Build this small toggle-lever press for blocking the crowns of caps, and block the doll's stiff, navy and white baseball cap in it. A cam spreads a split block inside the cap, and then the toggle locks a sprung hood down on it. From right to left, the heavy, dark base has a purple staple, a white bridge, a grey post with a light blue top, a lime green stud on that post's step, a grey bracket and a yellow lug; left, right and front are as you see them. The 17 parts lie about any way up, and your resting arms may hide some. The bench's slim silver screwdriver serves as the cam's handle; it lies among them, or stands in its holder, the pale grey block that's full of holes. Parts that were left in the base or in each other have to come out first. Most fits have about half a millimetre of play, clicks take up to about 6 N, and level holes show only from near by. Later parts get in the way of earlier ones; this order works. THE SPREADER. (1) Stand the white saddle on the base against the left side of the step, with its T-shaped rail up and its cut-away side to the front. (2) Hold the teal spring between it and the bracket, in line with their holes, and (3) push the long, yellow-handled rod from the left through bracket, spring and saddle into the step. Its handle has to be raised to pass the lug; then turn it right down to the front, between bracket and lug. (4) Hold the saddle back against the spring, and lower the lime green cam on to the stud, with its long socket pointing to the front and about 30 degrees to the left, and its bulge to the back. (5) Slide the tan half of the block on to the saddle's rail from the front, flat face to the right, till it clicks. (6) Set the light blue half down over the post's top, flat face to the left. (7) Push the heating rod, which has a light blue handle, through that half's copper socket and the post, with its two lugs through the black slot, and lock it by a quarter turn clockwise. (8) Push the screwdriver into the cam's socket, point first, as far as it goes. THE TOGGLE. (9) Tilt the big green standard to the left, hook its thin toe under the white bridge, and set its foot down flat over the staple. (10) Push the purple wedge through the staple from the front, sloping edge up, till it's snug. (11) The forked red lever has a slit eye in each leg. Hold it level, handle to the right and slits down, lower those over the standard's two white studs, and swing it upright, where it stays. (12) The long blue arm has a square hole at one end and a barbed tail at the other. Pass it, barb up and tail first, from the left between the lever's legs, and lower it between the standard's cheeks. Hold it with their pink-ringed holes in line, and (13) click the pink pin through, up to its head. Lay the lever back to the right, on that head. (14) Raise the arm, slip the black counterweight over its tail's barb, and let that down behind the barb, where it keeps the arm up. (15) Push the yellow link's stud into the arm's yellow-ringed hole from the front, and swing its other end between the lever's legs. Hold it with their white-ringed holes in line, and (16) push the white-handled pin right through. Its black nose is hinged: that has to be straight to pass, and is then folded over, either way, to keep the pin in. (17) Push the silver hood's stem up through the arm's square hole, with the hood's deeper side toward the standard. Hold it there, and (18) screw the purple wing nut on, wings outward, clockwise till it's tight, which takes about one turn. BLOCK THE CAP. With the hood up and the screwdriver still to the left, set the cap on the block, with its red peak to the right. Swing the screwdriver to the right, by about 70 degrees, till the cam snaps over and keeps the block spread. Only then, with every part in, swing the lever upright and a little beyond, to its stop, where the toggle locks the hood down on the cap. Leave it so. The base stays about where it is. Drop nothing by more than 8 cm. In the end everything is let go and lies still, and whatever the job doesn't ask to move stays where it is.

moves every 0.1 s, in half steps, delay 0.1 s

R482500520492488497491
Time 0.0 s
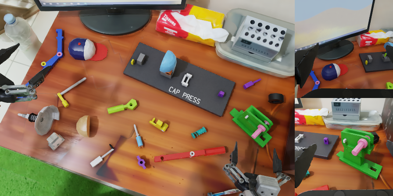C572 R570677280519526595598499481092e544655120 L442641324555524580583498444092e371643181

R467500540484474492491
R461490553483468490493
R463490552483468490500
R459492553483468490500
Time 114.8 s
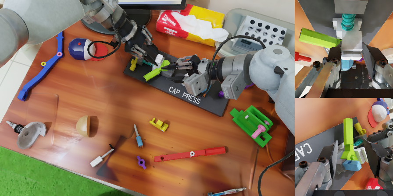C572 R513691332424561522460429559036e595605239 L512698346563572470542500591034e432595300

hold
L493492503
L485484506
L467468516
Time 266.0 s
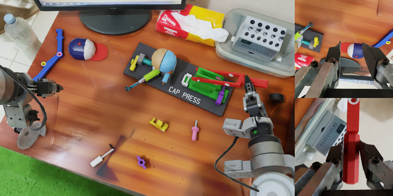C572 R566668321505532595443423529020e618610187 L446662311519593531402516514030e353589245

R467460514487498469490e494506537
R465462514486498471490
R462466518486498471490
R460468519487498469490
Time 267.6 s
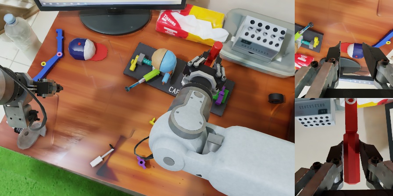C572 R542655331537548579410498544020e596599239 L446662311519593531402516514030e353589245

R486500508495498487490
R486500508495498487490
R488500507494500490490e457436533
R490500506494500490490
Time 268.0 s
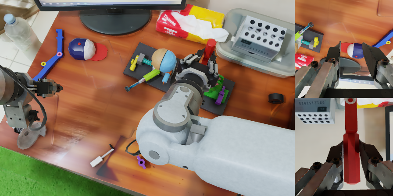C572 R540655333542548577410507544020e588587246 L446662311519593531402516514030e353589245

R493500505497498493490
hold
hold
hold
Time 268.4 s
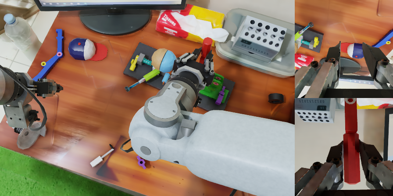C572 R539655333543548577410511543020e585582248 L446662311519593531402516514030e353589245

R500500500500500500520
R500500500500500500520
R500500500500500500518e489478505
R497496503500500500507e489478505
R489480489
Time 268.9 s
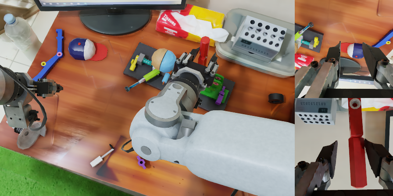C572 R539656333543548576410511543038e584580249 L446662311519593531402516514030e353589245

R482476473
R468458453e452394505
R463444442
R476456467
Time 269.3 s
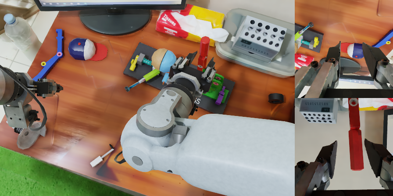C572 R534648325543549576411511544038e579569249 L446662311519593531402516514030e353589245

R493484488
R505502496
hold
hold
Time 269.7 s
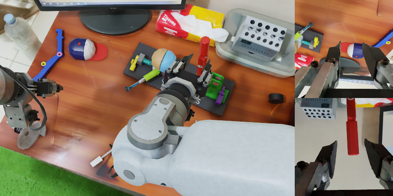C572 R533646323543548577410511543038e575561249 L446662311519593531402516514030e353589245

hold
hold
hold
hold
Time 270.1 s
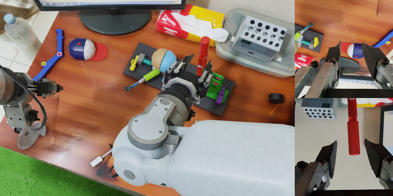C572 R533646323543548577410511543038e576561248 L446662311519593531402516514030e352589244

hold
R523506482488494503500 L493500505497486493519
R543512463476488505500 L485502511494472485519
R540504471484492504500e544462449 L487502510495480489515
R533504469486492503500e533454448 L490502506495482489505
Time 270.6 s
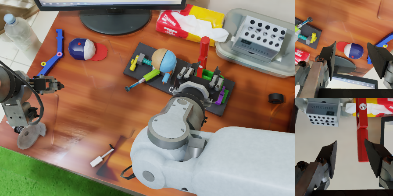C572 R539648318537557573408513537038e585558240 L444662312521593531402522502048e352590242

R544508460482488503500 L492504506493478488500
R551508462483492505500 L490506506493478488500
R551510460483494505500 L490506506495480489500
R551512455480490504500e552484420 L490508506495478487500
